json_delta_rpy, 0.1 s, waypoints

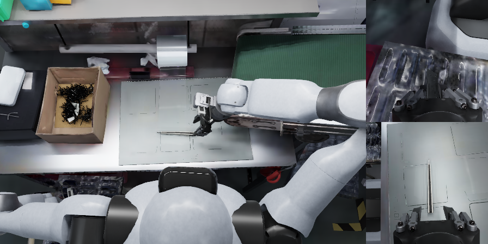R 355 -30 67, 1 34 -94, 100 -2 0, 47. L 107 401 -376, 10 -49 -86, -98 -20 0, 22. Camera -18 10 1116, 35 0 -94, 4 -100 1

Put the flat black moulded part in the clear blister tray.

{"right": {"position": {"x": -0.7, "y": -0.1, "z": 0.0}, "rotation": {"roll": 0.7, "pitch": 0.2, "yaw": -0.1}}, "left": {"position": {"x": 0.0, "y": 0.1, "z": -5.0}, "rotation": {"roll": -0.1, "pitch": 0.0, "yaw": -0.1}, "grip": 0.00}}
